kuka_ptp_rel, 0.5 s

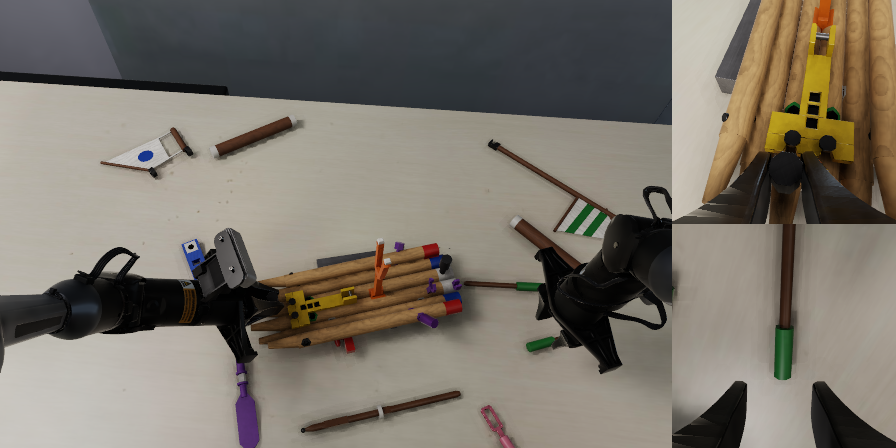R joints 4 101 -54 5 50 63, 295 -295 68, 0 3 -100, -93 -36 -1, 34. L joints -19 96 -33 77 -39 -41, 296 93 60, 36 -67 -64, -88 -48 0, 16. Camera -8 -31 734, 55 6 -83, 10 -99 0

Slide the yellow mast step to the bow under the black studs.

R: GRIP(35.1)
L: PTP_REL {A1 0.20, A2 1.99, A3 -2.43, A4 2.23, A5 -0.76, A6 -0.90}
L: GRIP(0.0)
